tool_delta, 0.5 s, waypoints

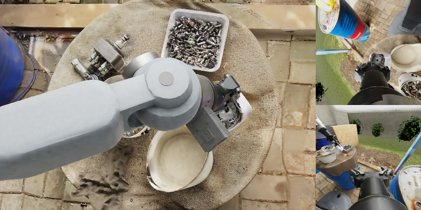R 461 667 -4, -29 57 77, 93 -2 36, 102. L 33 728 177, 38 91 20, -76 42 -50, 5. Camera 881, -17 96 22, 99 17 0

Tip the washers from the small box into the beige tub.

L527526455531503510495
